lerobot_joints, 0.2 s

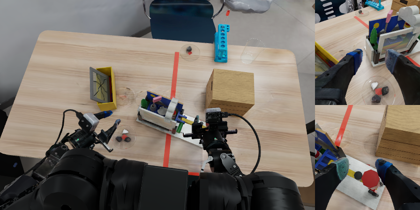R joints -19 29 -28 113 16 -25 -24, 267 -102 143, 81 16 -56, 20 -98 2, 39. L joints 39 -52 3 95 -26 -23 -29, 221 195 170, 77 -58 -26, -61 -80 -1, 33. Camera -6 22 863, 38 5 -92, 13 -99 0
{"right_j1.pos": -18.6, "right_j2.pos": 29.5, "right_j3.pos": -28.3, "right_j4.pos": 112.6, "right_j5.pos": 16.5, "right_j6.pos": -25.5, "right_j7.pos": -24.3, "right_grip.pos": 42, "left_j1.pos": 39.1, "left_j2.pos": -52.0, "left_j3.pos": 2.7, "left_j4.pos": 94.8, "left_j5.pos": -26.2, "left_j6.pos": -22.6, "left_j7.pos": -29.2, "left_grip.pos": 36}

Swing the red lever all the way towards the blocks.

{"right_j1.pos": -18.0, "right_j2.pos": 27.1, "right_j3.pos": -28.9, "right_j4.pos": 111.7, "right_j5.pos": 14.1, "right_j6.pos": -24.9, "right_j7.pos": -25.5, "right_grip.pos": 40, "left_j1.pos": 39.1, "left_j2.pos": -52.0, "left_j3.pos": 2.7, "left_j4.pos": 94.8, "left_j5.pos": -26.2, "left_j6.pos": -22.6, "left_j7.pos": -29.2, "left_grip.pos": 37}
